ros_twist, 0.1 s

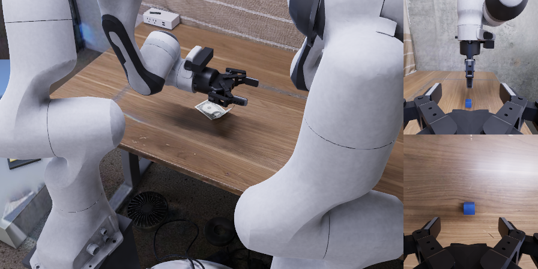R 457 -229 111, 0 0 -100, -1 100 0, 85. L 452 10 192, 0 -100 0, -100 0 0, 85. Camera -392 -235 864, 66 30 -69, 42 -91 0

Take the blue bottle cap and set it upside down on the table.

right_twist: {linear: {x: 0.000, y: 0.000, z: 0.000}, angular: {x: 0.00, y: 0.00, z: 0.00}}
right_gripper: {position: 0.085}
left_twist: {linear: {x: 0.000, y: 0.000, z: 0.000}, angular: {x: 0.00, y: 0.00, z: 0.00}}
left_gripper: {position: 0.085}
